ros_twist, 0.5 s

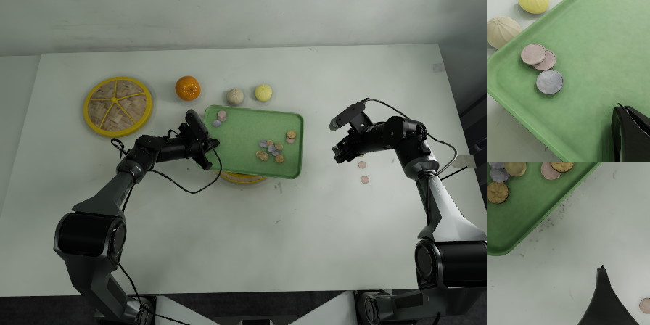R 395 -238 132, 29 27 -92, 62 -78 -3, 37. L 433 104 81, 38 -65 -66, -86 -51 0, 0. Camera 55 14 912, 36 1 -93, -2 -100 -2

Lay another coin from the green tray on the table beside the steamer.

right_twist: {linear: {x: 0.067, y: 0.121, z: 0.011}, angular: {x: 0.02, y: 0.05, z: 0.29}}
right_gripper: {position: 0.038}
left_twist: {linear: {x: 0.000, y: 0.000, z: 0.000}, angular: {x: 0.00, y: 0.00, z: 0.00}}
left_gripper: {position: 0.000}
